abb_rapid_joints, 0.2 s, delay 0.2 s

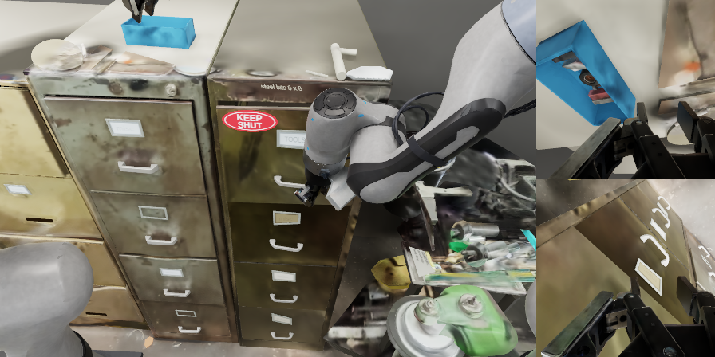R joints -11 17 49 -135 -55 150 38, 433 -60 1205, 30 -2 -95, -67 70 -23, 42. L joints 20 2 -34 -97 34 112 -86, 644 359 1570, 36 42 -83, -87 48 -13, 36. Camera -192 37 1828, 74 3 -67, 4 -100 0
T_ROB_R: MoveAbsJ [-11.3,17.2,49.3,-135.2,-55.5,150.1,38.3], vmax, fine, tool0;
T_ROB_R: g_MoveTo 41.9;
T_ROB_L: MoveAbsJ [20.0,1.6,-33.7,-97.1,33.7,111.5,-85.9], vmax, fine, tool0;
T_ROB_L: g_MoveTo 36.0;

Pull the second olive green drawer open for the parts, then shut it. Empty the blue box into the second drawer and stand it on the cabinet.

T_ROB_R: MoveAbsJ [12.5,35.3,33.9,-125.0,-90.8,135.9,60.8], vmax, fine, tool0;
T_ROB_R: g_MoveTo 42.8;
T_ROB_L: MoveAbsJ [9.7,19.8,-33.8,-77.0,50.3,97.3,-106.5], vmax, fine, tool0;
T_ROB_L: g_MoveTo 35.7;
